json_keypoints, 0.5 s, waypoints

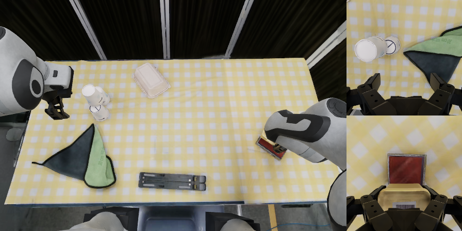R 374 -433 64, 0 0 -100, -82 58 0, 63. L 423 379 236, 0 0 -100, -99 -12 0, 85. Camera 143 -7 879, 37 2 -93, 5 -100 0
{"right": {"points": [374.9, -432.8, 183.8, 408.2, -456.8, 63.7, 340.7, -409.0, 63.9]}, "left": {"points": [422.9, 379.5, 355.7, 371.0, 373.3, 235.6, 475.2, 385.7, 235.8]}}

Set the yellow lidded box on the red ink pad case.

{"right": {"points": [354.5, -454.7, 184.1, 371.6, -467.1, 64.1, 337.0, -442.3, 64.2]}, "left": {"points": [422.7, 378.8, 355.7, 370.5, 372.6, 235.7, 474.8, 385.0, 235.7]}}
